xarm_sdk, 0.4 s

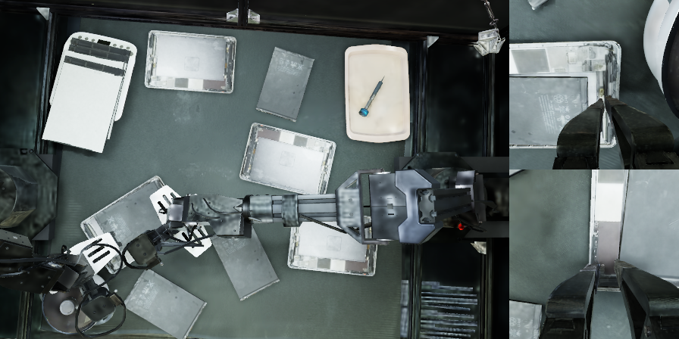R -62 118 17, -20 30 -93, 80 60 3, 13. L -117 277 22, -2 -3 -100, -55 83 -2, 0. Camera 6 -12 840, 7 -6 -100, 0 -100 6
right.set_servo_cartesian([-62.3, 117.9, 17.0, 178.3, -21.2, 127.7])
right.set_gripper_position(183)
left.set_servo_cartesian([-117.1, 276.7, 22.3, -179.1, -1.8, -146.6])
left.set_gripper_position(0)

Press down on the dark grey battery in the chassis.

right.set_servo_cartesian([-61.0, 126.1, 37.7, 177.1, -23.4, 127.6])
right.set_gripper_position(175)
left.set_servo_cartesian([-119.5, 273.0, 23.6, -178.9, -2.1, -146.5])
